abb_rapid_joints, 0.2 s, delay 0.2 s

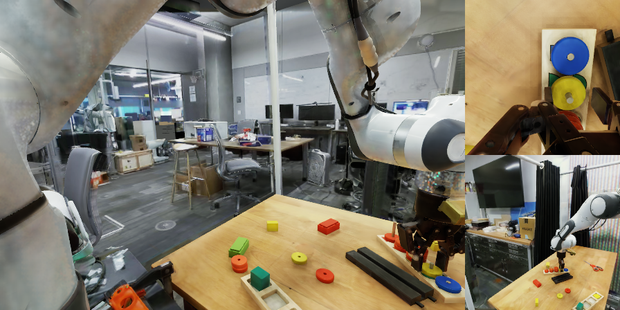R joints -21 45 1 -96 0 140 -68, 633 -231 30, 0 0 -100, -74 67 0, 43. Camera 43 -293 366, 64 74 -20, 76 -65 -3
MoveAbsJ [-21.2,44.7,0.9,-96.3,-0.5,140.3,-68.4], vmax, fine, tool0;
g_MoveTo 43.5;

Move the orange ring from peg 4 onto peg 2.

MoveAbsJ [-19.7,42.4,1.3,-94.2,-0.6,135.6,-66.6], vmax, fine, tool0;
g_MoveTo 61.7;
